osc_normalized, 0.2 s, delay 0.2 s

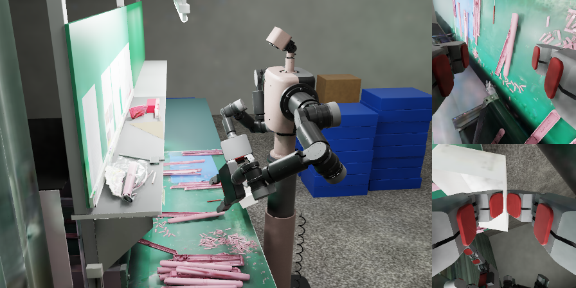R 176 35 142, -20 70 -68, -94 5 33, 9. L 356 239 201, 20 -75 -64, -16 62 -77, 106. Camera 533 1834 1027, -10 -93 -34, -99 11 0

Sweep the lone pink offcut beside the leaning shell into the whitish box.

[0.527, -0.301, -0.094, 0.006, -0.234, -0.119, 0.83, 0.000, 0.000, 0.000, 0.000, 0.000, 0.000, -1.00]
